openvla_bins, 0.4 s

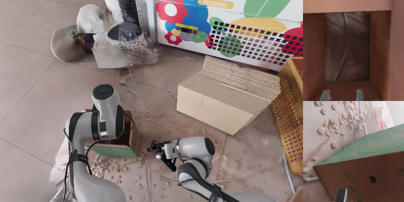R -10 266 911, -72 24 66, -59 -71 -39, 0. L -164 132 842, -3 47 88, 8 -88 47, 35. Camera 1097, -10 -49 -87

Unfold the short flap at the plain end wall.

128 128 128 128 128 128 0 116 129 130 129 115 135 99
